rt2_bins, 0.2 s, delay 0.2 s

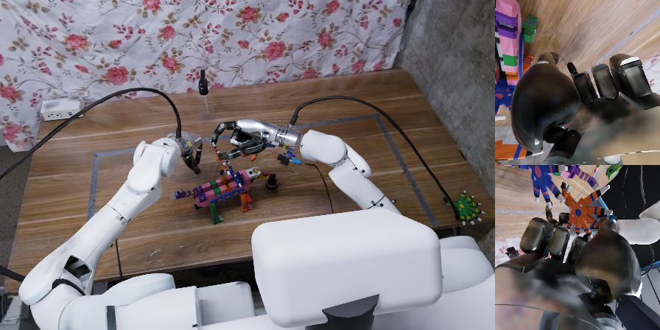R 497 92 279, -25 91 -34, -96 -28 -2, 34, tips 0 -150 239, 0 -195 241, 9 -149 145, 31 -152 139, 49 -153 126. L 573 157 127, -5 -10 -99, 100 1 -5, 22, tips -32 155 225, -31 187 222, -17 158 128, 3 162 122, 21 171 111. Camera -174 120 1060, 61 -9 -78, -15 -99 0

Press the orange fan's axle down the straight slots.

0 128 128 125 128 128 128 255 128 128 128 128 128 128 128 128 128 128 128 128 128 128 128 128 128 128 128 128 128 198 128 128 128 128 128 128 128 128 128 128 128 128 128 128 128
